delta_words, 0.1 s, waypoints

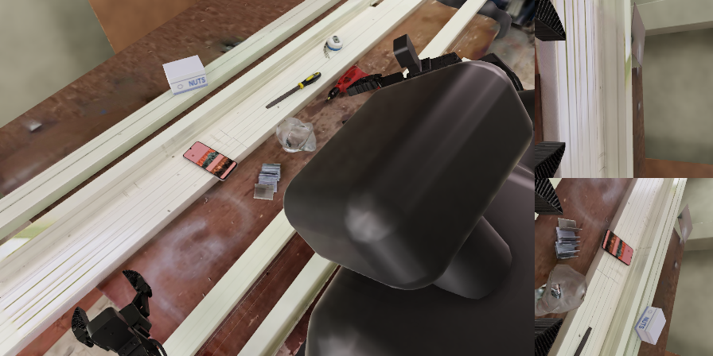R 187 608 593, -81 56 17, 21 -1 98, 105. L -371 759 194, -67 27 69, 72 -1 70, 105. Camera 882, 0 84 54, 100 0 0

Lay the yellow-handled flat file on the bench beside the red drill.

R left 1 away 5 tipnear 2 cw 3 tipright 1 close 40
